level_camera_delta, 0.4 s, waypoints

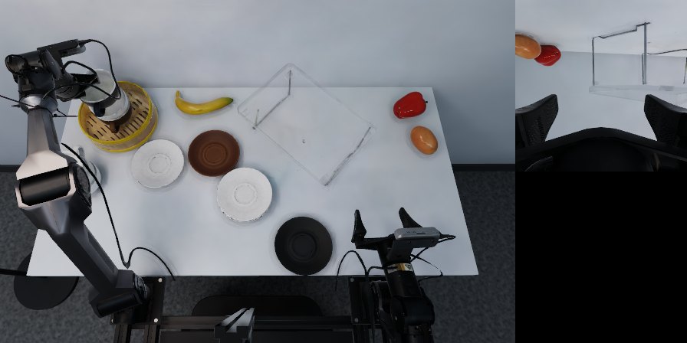R 291 737 186, -2 31 95, -100 4 -4, 100. L -467 689 499, -18 90 39, -93 -3 -36, 8. Camera 881, 0 93 37, 100 0 0

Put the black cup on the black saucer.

R500500500500500500501 L498482501504499501492
